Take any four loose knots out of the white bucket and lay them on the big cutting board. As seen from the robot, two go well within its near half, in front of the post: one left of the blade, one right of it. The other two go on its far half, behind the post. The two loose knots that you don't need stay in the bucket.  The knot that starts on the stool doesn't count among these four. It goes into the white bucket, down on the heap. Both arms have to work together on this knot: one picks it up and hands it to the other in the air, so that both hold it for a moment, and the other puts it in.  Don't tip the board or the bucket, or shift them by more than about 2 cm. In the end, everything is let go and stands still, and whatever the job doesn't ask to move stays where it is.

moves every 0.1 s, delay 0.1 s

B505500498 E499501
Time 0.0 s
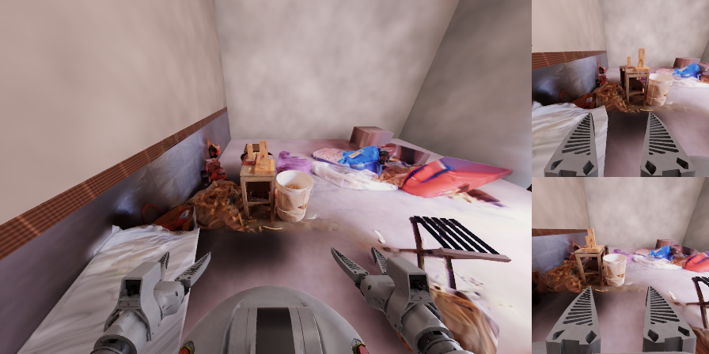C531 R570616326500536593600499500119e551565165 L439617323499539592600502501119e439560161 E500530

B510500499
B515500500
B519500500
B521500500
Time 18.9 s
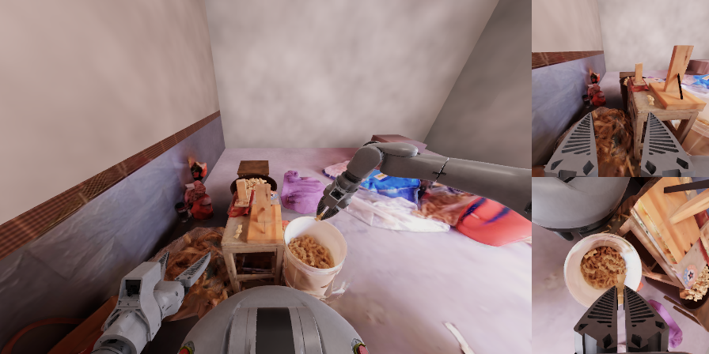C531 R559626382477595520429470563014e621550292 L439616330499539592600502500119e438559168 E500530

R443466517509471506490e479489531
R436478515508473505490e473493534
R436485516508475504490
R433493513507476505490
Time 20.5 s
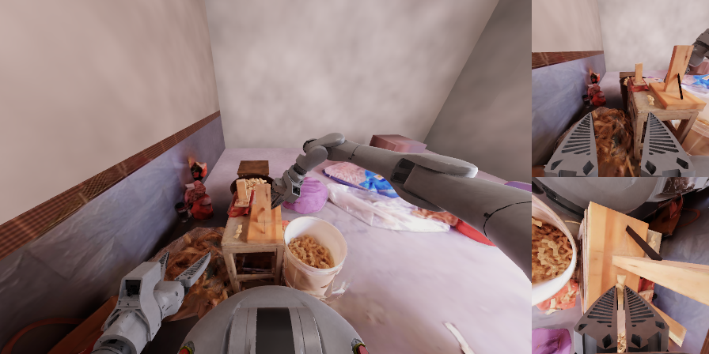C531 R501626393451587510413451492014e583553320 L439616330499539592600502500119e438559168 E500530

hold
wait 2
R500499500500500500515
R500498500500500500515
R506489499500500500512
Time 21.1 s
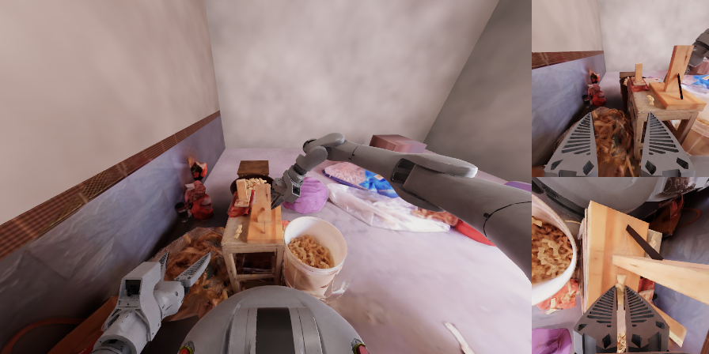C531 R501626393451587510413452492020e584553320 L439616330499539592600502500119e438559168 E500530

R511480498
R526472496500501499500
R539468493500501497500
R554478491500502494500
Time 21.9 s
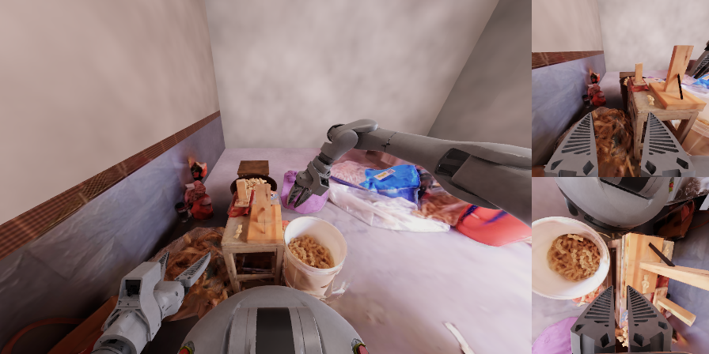C531 R531616387463592510407463496028e601546314 L439616330499539592600502500119e438559168 E500530

R556520485498504489500
R549533485498504488500
R542542486498504488500
R529553484498504489500e508509490
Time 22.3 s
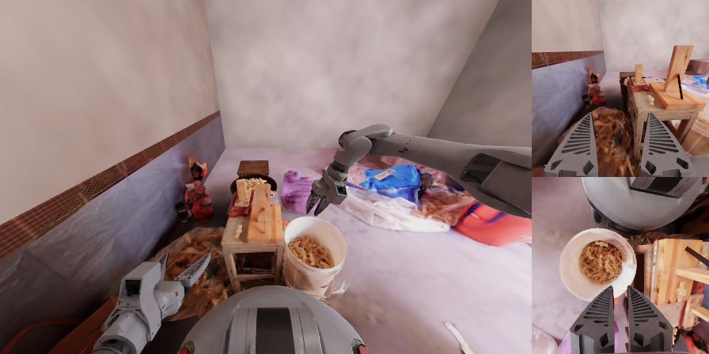C531 R552626381479597510402479501031e608546308 L439616330499539592600502500119e438559168 E500530

R520558485498504489500e503511494
R510556490499503490505
R505559490498502491505
R501562488498502494500
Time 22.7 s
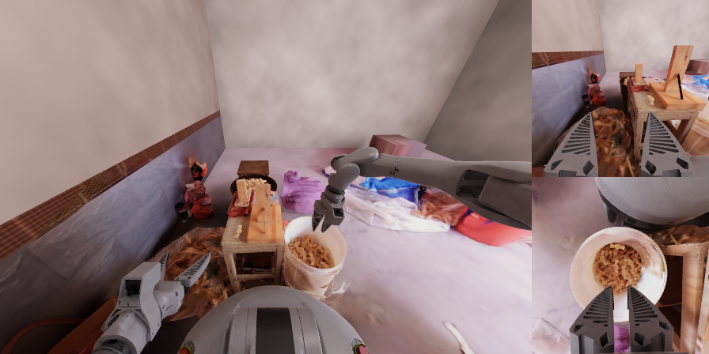C531 R561649377495599509400494507034e609552306 L439616330499539592600502500119e438559168 E500530

R501563489498502496500
R501563490
R500561491
R500549492
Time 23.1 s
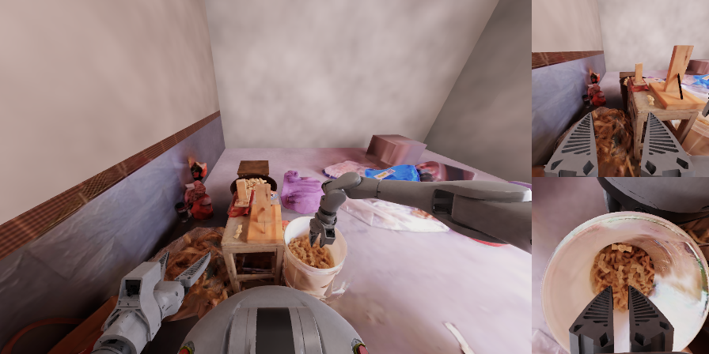C531 R562674375500600508400499509035e604562306 L439616330499539592600502500119e438559168 E500530

R500538493
R500520497
R500507497
hold
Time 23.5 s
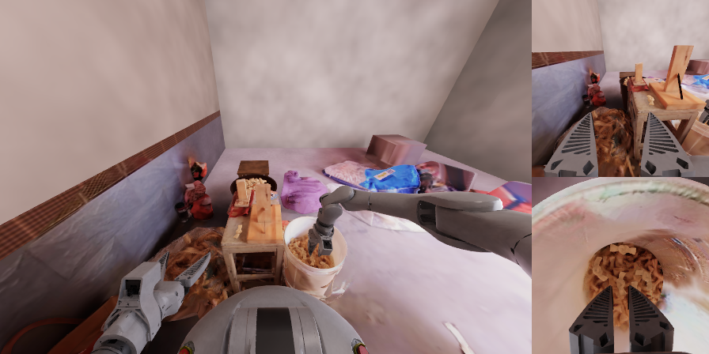C531 R562686373500600507400500509035e600568305 L439616330499539592600502500119e438559168 E500530

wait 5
R500510501
R499521502
R497523501
R497521501
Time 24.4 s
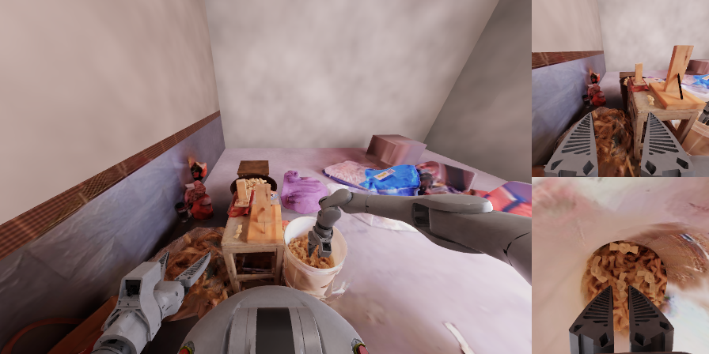C531 R562691373500600507400500509035e597570306 L439616330499539592600502500119e438559168 E500530

R498518501500499500488
R498515500500499500488
R498508499500500500488
R498503499
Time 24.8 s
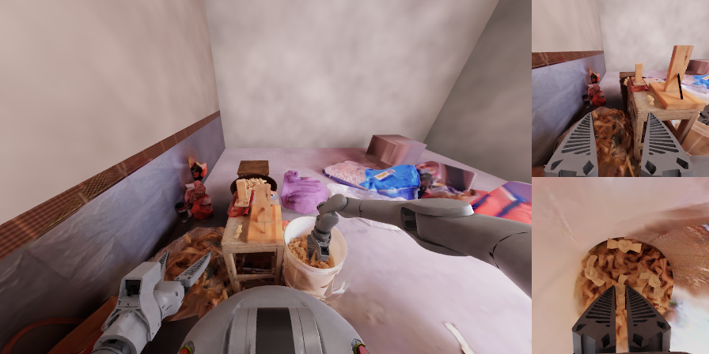C531 R562698374500600507400500508021e594573306 L439616330499539592600502500119e438559168 E500530

R499500500500500500492
R499500500500500500494
R499500500500500500493
R499500500500500500493
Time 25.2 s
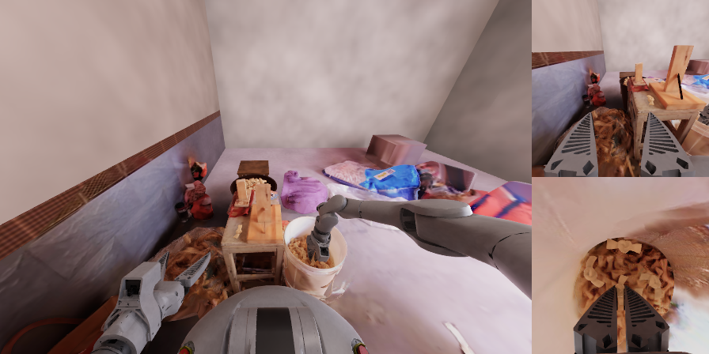C531 R562698374501600507400500509015e594573306 L439616330499539592600502500119e438559168 E500530

R499489499500500500493
R499479499
R499457503
R499441505
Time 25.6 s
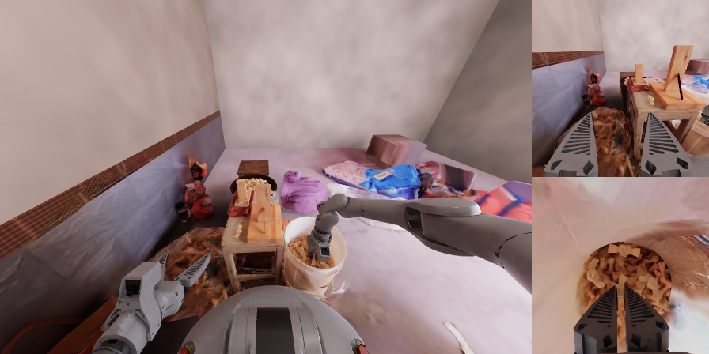C531 R561693372501600506400501508015e597571306 L439616330499539592600502500119e438559168 E500530

R499432506
R499429506e519477498
R498428505e516476499
R499432498500500499490
